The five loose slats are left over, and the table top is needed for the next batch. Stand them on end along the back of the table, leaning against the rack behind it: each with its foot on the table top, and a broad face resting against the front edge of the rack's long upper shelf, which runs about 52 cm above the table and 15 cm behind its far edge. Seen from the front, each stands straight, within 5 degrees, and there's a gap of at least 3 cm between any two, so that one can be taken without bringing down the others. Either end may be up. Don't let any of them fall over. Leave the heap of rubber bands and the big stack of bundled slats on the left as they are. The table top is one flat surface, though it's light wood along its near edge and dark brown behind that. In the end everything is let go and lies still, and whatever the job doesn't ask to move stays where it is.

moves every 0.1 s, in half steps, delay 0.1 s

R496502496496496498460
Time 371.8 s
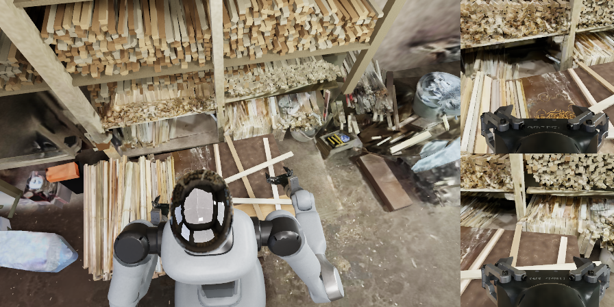C562 R561834407474555579595500532102e585776261 L423833371506555584600499494102e405761224

R494504494494490498460
R488506491490482495464
R489514485484478493483
R483518481481472489494
R479522477479466485500
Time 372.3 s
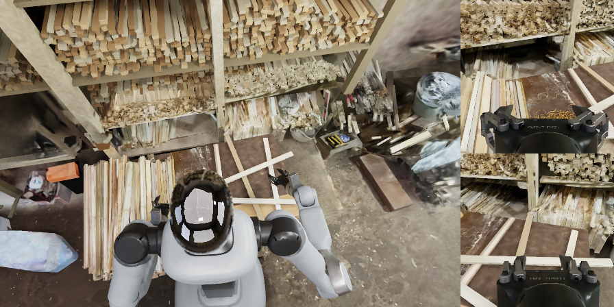C562 R558836404465563569590500544058e592773266 L423833371506555584600499494102e405761224

R479526477479464483500e576452571
R479530475479464483500e572452576
R480536473479462481500
R480538473481462479500
R479538475483464479500
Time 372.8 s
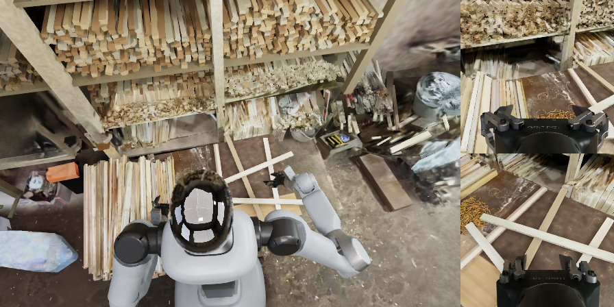C562 R552844398458580543570499571057e607763283 L423833371506555584600499494102e405761224

R477540475483464479500
R477544475485464477500
R477546475487464475500
R474552472489464475500
R469556474489464475500
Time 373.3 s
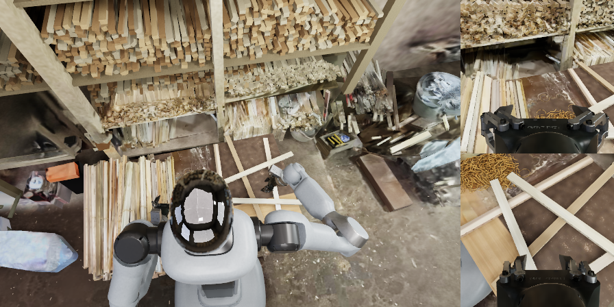C562 R547855391467593518543498590057e609762301 L423833371506555584600499494102e405761224

R470566472491464475500
R469572474493464476500
R472578472493468478500
R473580476495472482500
R483572483497480488500
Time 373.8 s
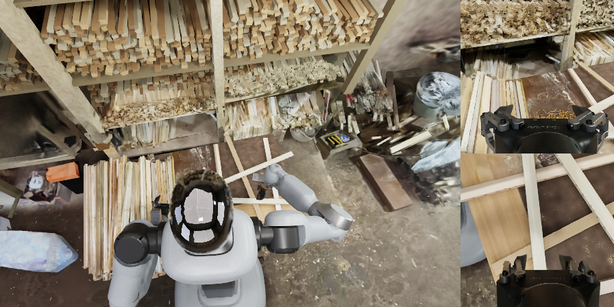C562 R540872386485599505512497599057e602768315 L423833371506555584600499494102e405761224

R489560487498488492500
R498542496500494496500
R496530496e479522491
R500516500e485518489
R496506496
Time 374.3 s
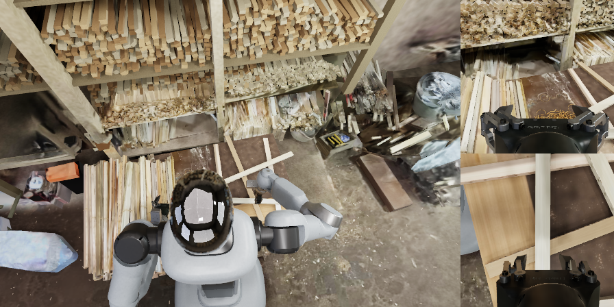C562 R538884384490599503504497600057e596774318 L423833371506555584600499494102e405761224

hold
hold
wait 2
R500506500
R500512504
R500510504
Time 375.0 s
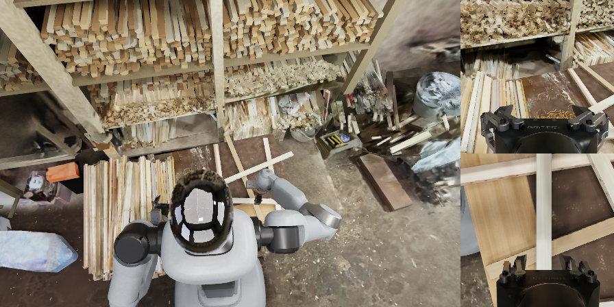C562 R538885384490599503504498600057e595775317 L423833371506555584600499494102e405761224

R500510504
R498512504500500498500e482516495
R498512504e482518493
R492512500
R500514500
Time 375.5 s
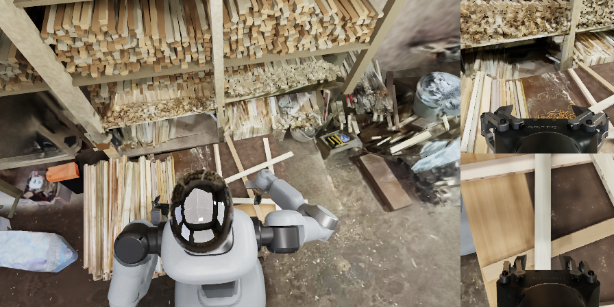C562 R538888384491600502504498600057e592777316 L423833371506555584600499494102e405761224

R500512500
R500512500
R498514502
R498512500e485516489
R498512500e483516487
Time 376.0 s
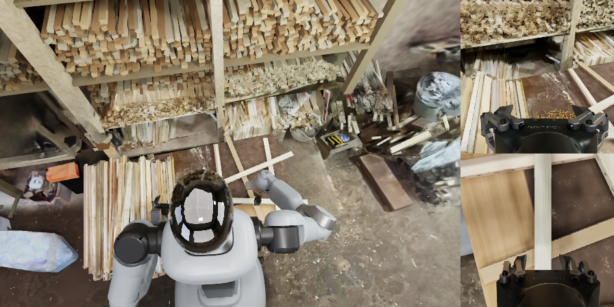C562 R538891384491600503504498600057e590779316 L423833371506555584600499494102e405761224

R494514498
R498510500
R500508500
R500508502
R498508500
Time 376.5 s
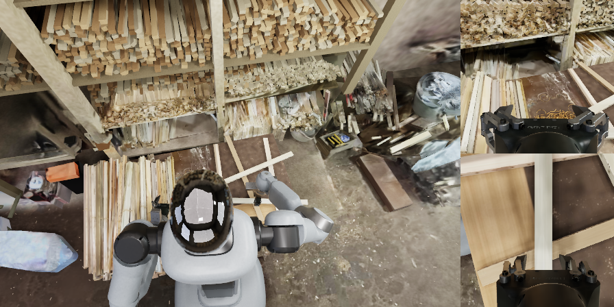C562 R538893384491600502504498600057e588781315 L423833371506555584600499494102e405761224

R498508500e484512491
R498508500e485514489
R494508498
R498508500
R500500500
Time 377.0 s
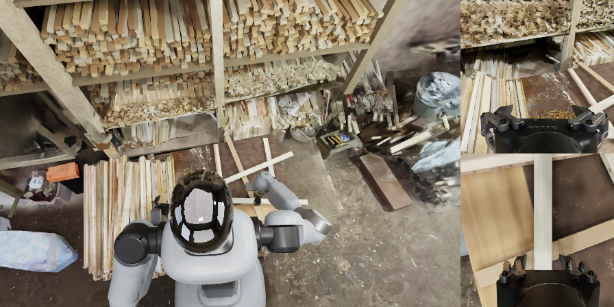C562 R538894385491600503504498600057e586782313 L423833371506555584600499494102e405761224

hold
hold
hold
R500496500500500500460
R500494500500500500460
R502496498500500500470
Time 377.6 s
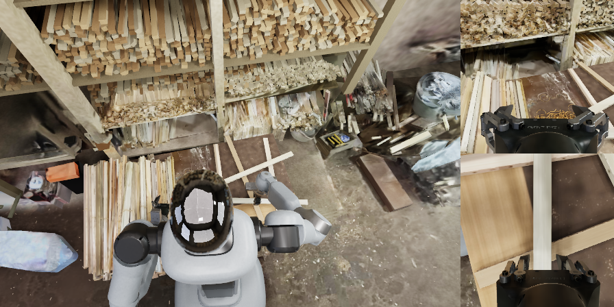C562 R538894385490600503504498600038e586782313 L423833371506555584600499494102e405761224

R500500500500500500486
R500486500500500502486
R500474500500500504486e505500484
R500448504502504508490e517494475
R498428506501508514490
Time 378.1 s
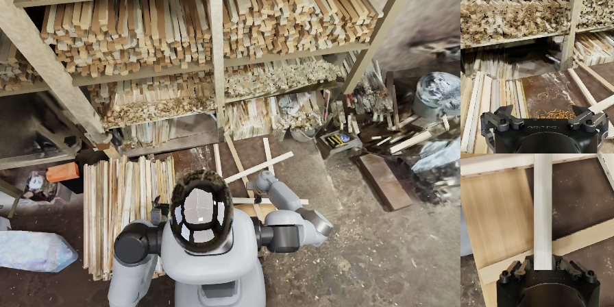C562 R538890384489599502504499600030e588782311 L423833371506555584600499494102e405761224

R499398512503516522490
R501378518506524528490
R500376526508530531490
R500384532508532531490
R500394540512532531490e504498438
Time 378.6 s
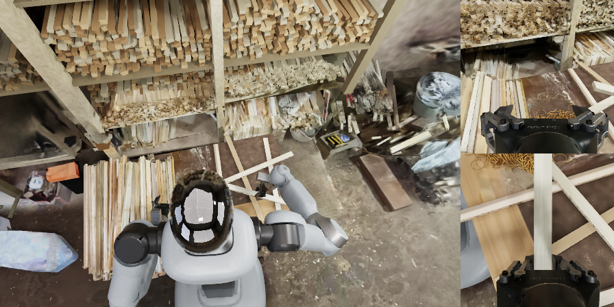C562 R537865387467594509524499597030e597776301 L423833371506555584600499494102e405761224

R499402544514534529490e490508439
R493410548514536529490
R493414554514536529490
R492420562516536527490
R492424568517536525490
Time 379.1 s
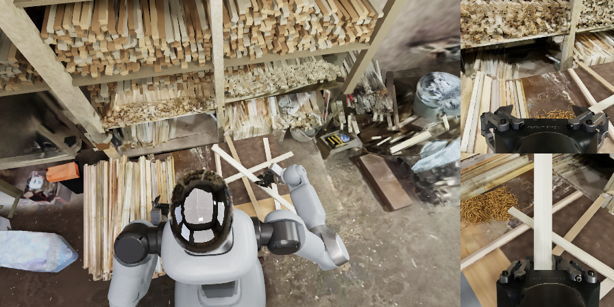C562 R537842398450580532553499585030e593778288 L423833371506555584600499494102e405761224

R488426575519536525490
R489428584521536523490
R487432593523538521490
R484434601523538521490
R479436611523536519490
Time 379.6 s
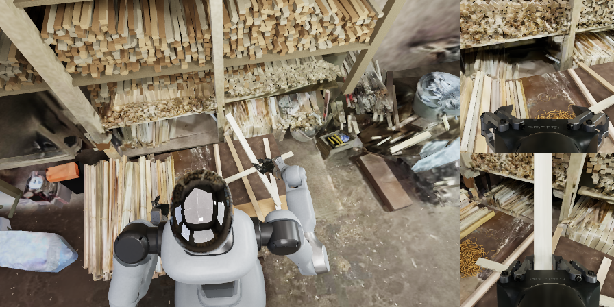C562 R535826418452562562578499562030e576788284 L423833371506555584600499494102e405761224

R481442619523534517490
R481454623523532513490
R479462625521530511490
R475472625517526511490e449510577
R475476627518524509490e469502584
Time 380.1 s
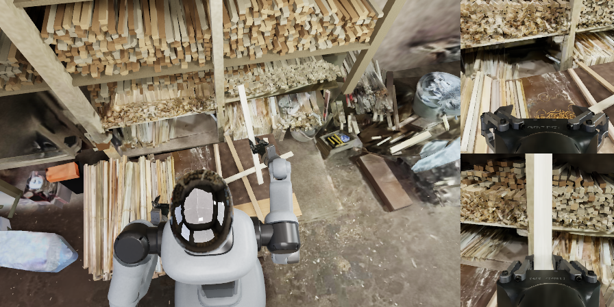C562 R531815448468543585593499536030e553797297 L423833371506555584600499494102e405761224

R477490627514520505490
R471498626512518505490
R474508629510516503490e478480607
R475518627506512502490e495468614
R481530611502508500490
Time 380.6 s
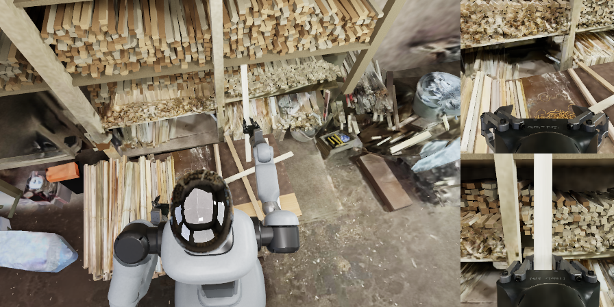C562 R525814479482531593598500519030e545795320 L423833371506555584600499494102e405761224

R482532597
R484534575500502500490e503462580
R491532560e514462569
R498528538
R501520524
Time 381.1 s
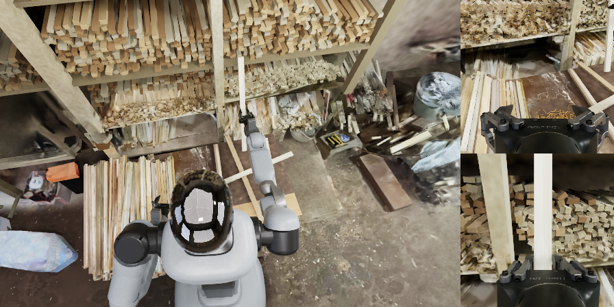C562 R521821499485530594599500516030e545786341 L423833371506555584600499494102e405761224

R499506512
R494498506e510494509
R496492504e510496505
R502492504
R504492504
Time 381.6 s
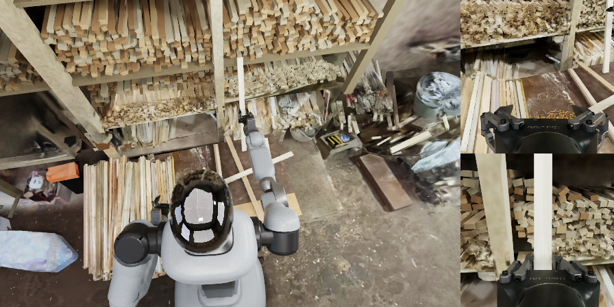C562 R521824501485531594599500516030e545784344 L423833371506555584600499494102e405761224

R502492504
R500494502
hold
hold
hold
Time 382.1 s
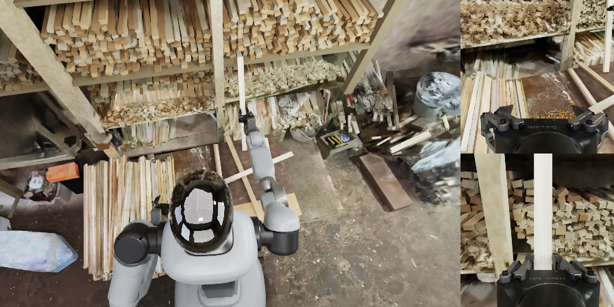C562 R521823501485530594599500515030e545784344 L423833371506555584600499494102e405761224

hold
R500504504498502500490
R500508508
R496510508
R494512508e515488515
R496512506e519488513
R500510504
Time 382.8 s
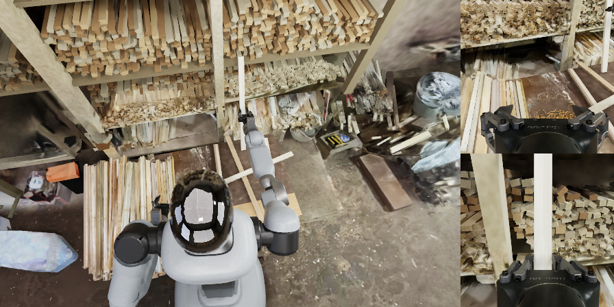C562 R521824503486530594599501514030e546782347 L423833371506555584600499494102e405761224

R502508502
R500508500
R498508500
R498510500e518492507
R496508500e520492507
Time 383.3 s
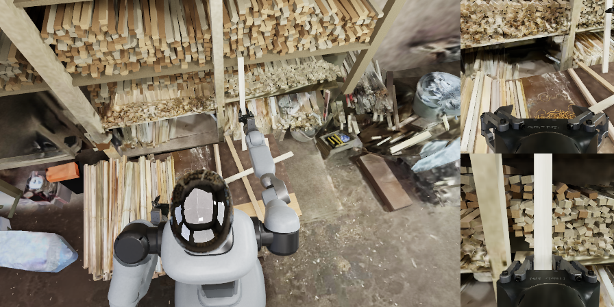C562 R521826504486530594599501514030e547781348 L423833371506555584600499494102e405761224

R500510498
R502512498
R504514498
R500500500500500500490
hold
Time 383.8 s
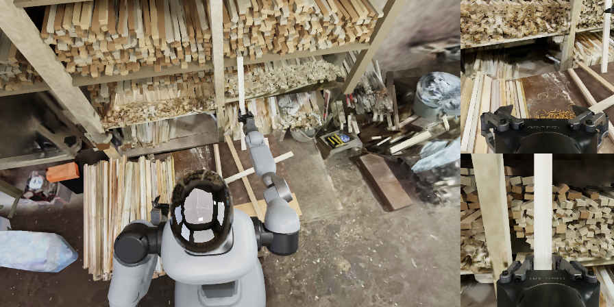C562 R521826504486530594599500515030e549780349 L423833371506555584600499494102e405761224

hold
R502504500
R502504498
hold
hold
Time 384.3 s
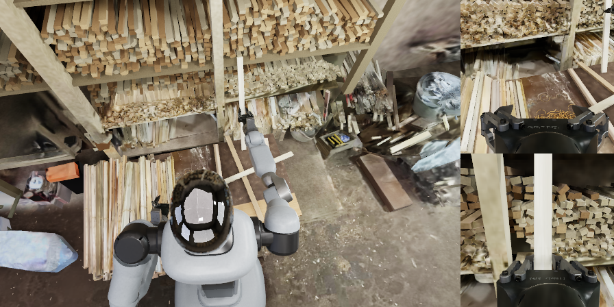C562 R520826504486530594599500515030e549780349 L423833371506555584600499494102e405761224

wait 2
R500502500500500500527
R500502500500500500527
R500502500500500500521
R500500500500500500506
hold
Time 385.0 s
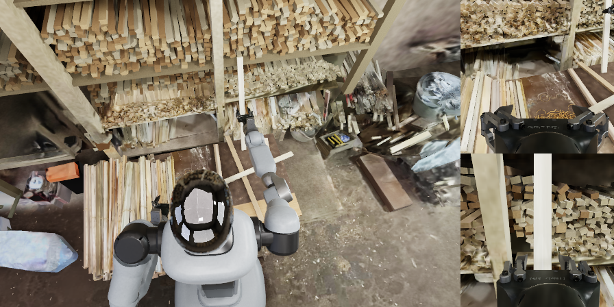C562 R521826504486530594599500515055e549780349 L423833371506555584600499494102e405761224

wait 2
R501500490
R503500480498500500500
R511504453490504497500
R514502433486508497500
R511504409480516499500e534536428
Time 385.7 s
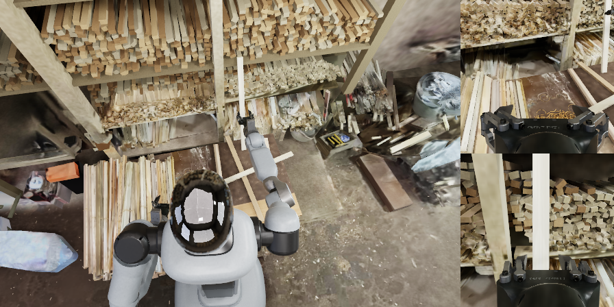C562 R523827497489535593599499512056e551784343 L423833371506555584600499494102e405761224

R514514393472526498500e520534427
R506518398470528498500
R501520410472530502500
R500524424472532506500
R502532428471534508500e457510489
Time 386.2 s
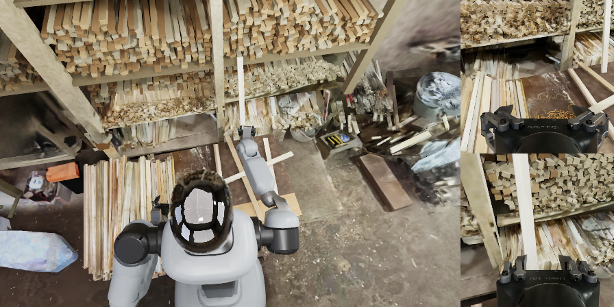C562 R528833473512558580599498487056e549791329 L423833371506555584600499494102e405761224

R504534436473534510500e460502500
R506536440474532506500
R501538444473534510500
R499546444471534514500e467492520
R505546448473534516500e498488530
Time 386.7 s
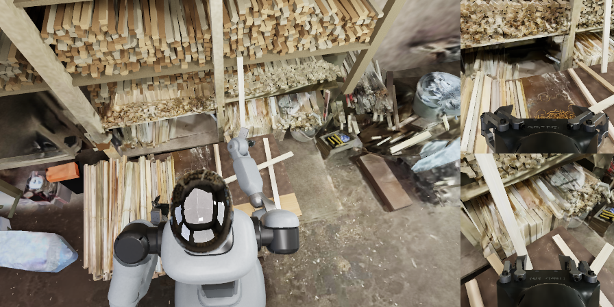C562 R529842455528578556590499456056e536792329 L423833371506555584600499494102e405761224

R513544453475534513500
R513550453477536515500
R507554452477536519500e504486528
R509556454477536519500e508488527
R517558457479536519500
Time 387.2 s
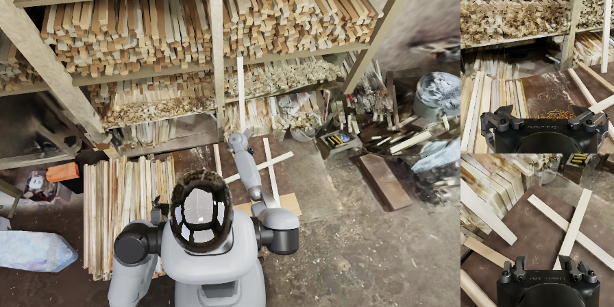C562 R530855442528592527571499430056e535789335 L423833371506555584600499494102e405761224

R513568455481536521500
R509576452481536523500
R505580456485530523500e525494512
R504582462489528521500e535494512
R516572473491518510500
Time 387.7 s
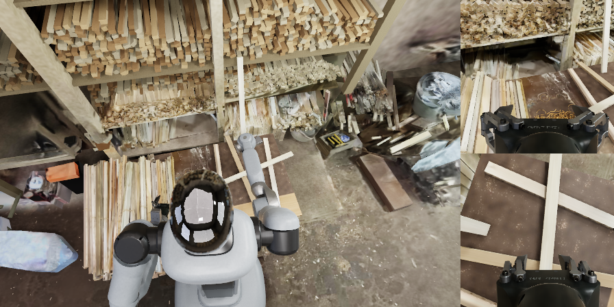C562 R530872431513599506546499411056e537787339 L423833371506555584600499494102e405761224

R509562481494510506500
R501542490496504506500
R500530494e521490513
R500514500e521492511
R510504501
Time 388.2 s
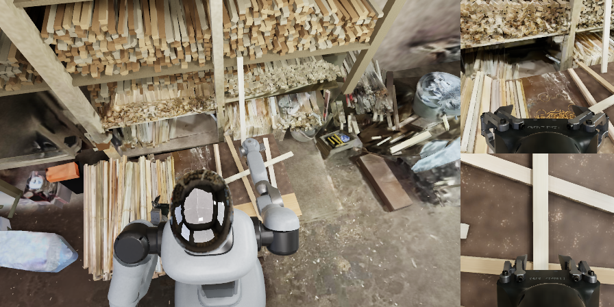C562 R531884428507600501540498408056e541786341 L423833371506555584600499494102e405761224

hold
hold
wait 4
R498512504
R496526508500502500500
R494536502
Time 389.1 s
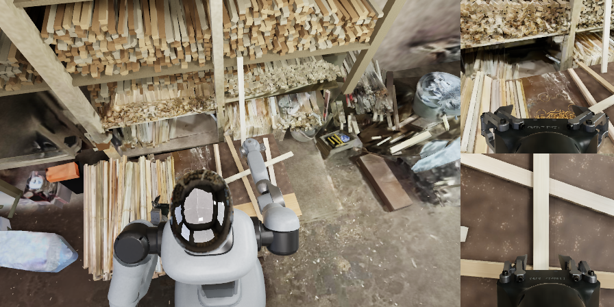C562 R532886429508600502540498408056e542785343 L423833371506555584600499494102e405761224

R494540498
R498532494e507488518
R500522494e511490515
R508510498
R504504498
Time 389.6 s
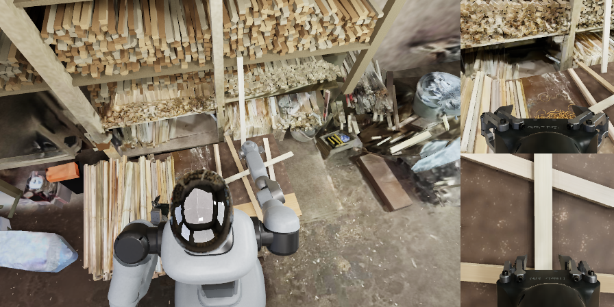C562 R531893429508600501540498408056e541782348 L423833371506555584600499494102e405761224

hold
hold
hold
R498500500500500500460
R498500500500500500460
R500500500500500500471
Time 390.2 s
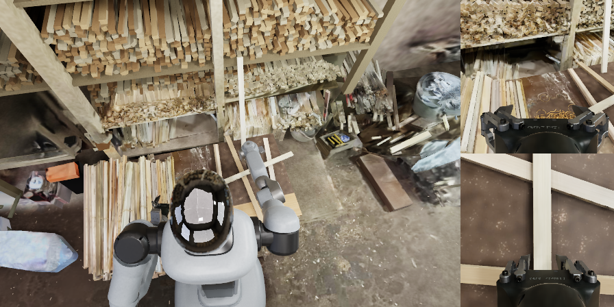C562 R532894429508600501540498408038e542782348 L423833371506555584600499494102e405761224

R500500500500500500486
R500486500502500498486
R500472500502500496486e527508488
R502446504505496490490e539512478
R510426507507490484490
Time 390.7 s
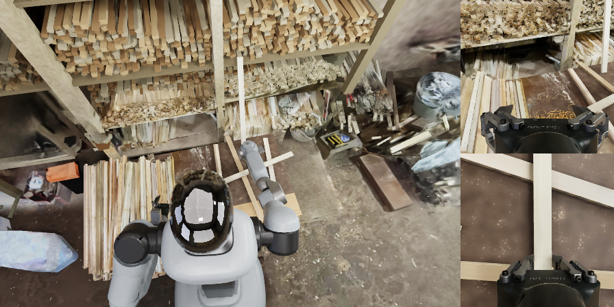C562 R531890428510599501539497408030e544783346 L423833371506555584600499494102e405761224

R503396510513480481490
R505376510518474473490
R505372516522468471490
R501382518524464473490e563496482
R509394519523464475490e569490486
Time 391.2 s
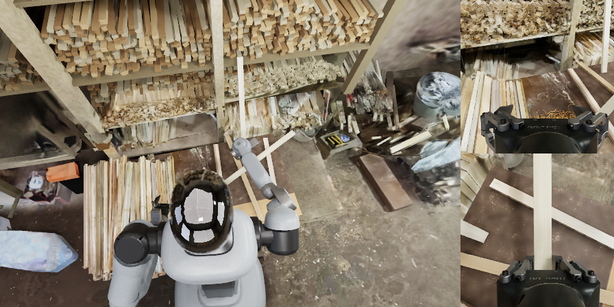C562 R534863431530594518556498417031e555786338 L423833371506555584600499494102e405761224

R513400521523462475490
R511408525523462477490
R509416525525462479490
R510420529527462480490
R512424529527462482490
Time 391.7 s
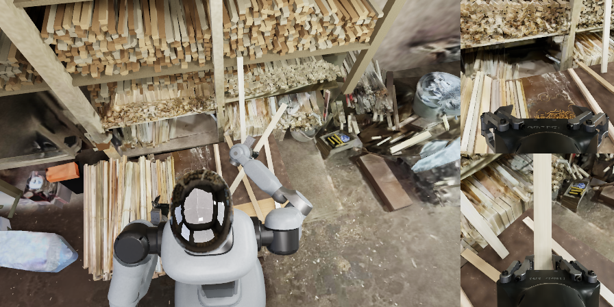C562 R538840437537579549580499440031e571783334 L423833371506555584600499494102e405761224

R512430537527462486490e562482472
R514432541527464486490e562478470
R513438545527464490490
R515440553529462490490
R520446567529462490490
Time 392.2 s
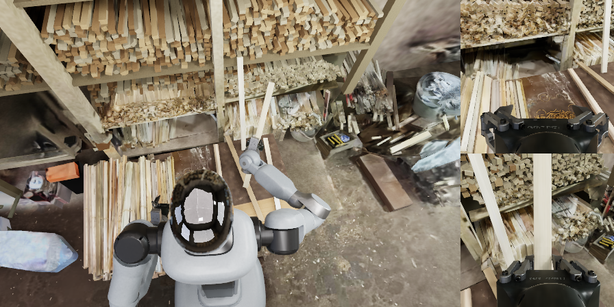C562 R541823449523559577596500471031e587776329 L423833371506555584600499494102e405761224

R516452577528464494490
R518462599528466496490
R517474615526466498490
R519496627520474497490e471498548
R516514631514480497490e444510565
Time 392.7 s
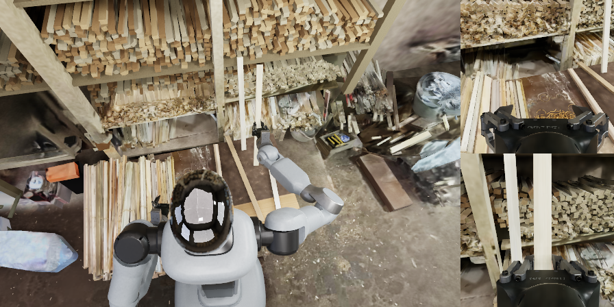C562 R542814474494536593600500506031e595767333 L423833371506555584600499494102e405761224

R503528616508488500490
R508532605504496500490
R501538580
R500536562
R502528540
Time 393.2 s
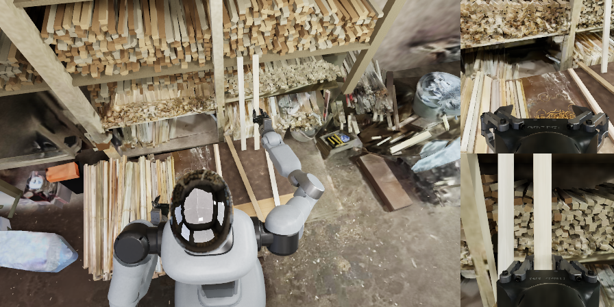C562 R541821499485531594599500515031e579768348 L423833371506555584600499494102e405761224

R502518526
R503508512
R502502504
hold
R498496502
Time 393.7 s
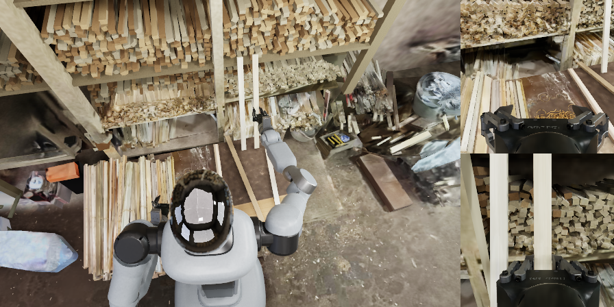C562 R541825504486531594599500514031e573768353 L423833371506555584600499494102e405761224

R498496502
hold
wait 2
R500504502
R500510504498500500490
R500514506
